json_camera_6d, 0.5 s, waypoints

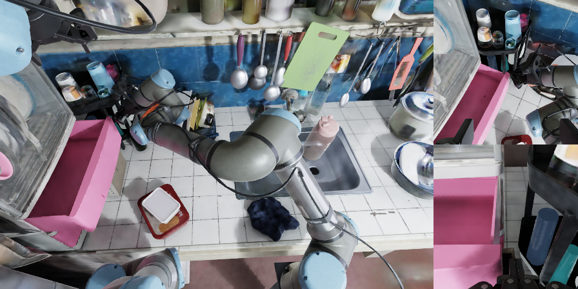R -423 -100 934, -80 40 45, -4 -78 63, 0. L -316 -184 471, -25 13 96, 88 -37 28, 88. Camera 934, -2 -63 -77
{"right": {"position": [-0.423, -0.100, 0.934], "rotation": [-0.600, -0.487, -0.635, -0.038, -0.775, 0.630], "gripper": 0.000}, "left": {"position": [-0.316, -0.184, 0.471], "rotation": [-0.393, -0.919, 0.021, 0.885, -0.372, 0.281], "gripper": 0.088}}

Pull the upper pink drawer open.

{"right": {"position": [-0.389, -0.102, 0.929], "rotation": [-0.597, -0.486, -0.638, -0.044, -0.774, 0.631], "gripper": 0.000}, "left": {"position": [-0.316, -0.184, 0.471], "rotation": [-0.394, -0.919, 0.020, 0.884, -0.373, 0.282], "gripper": 0.088}}
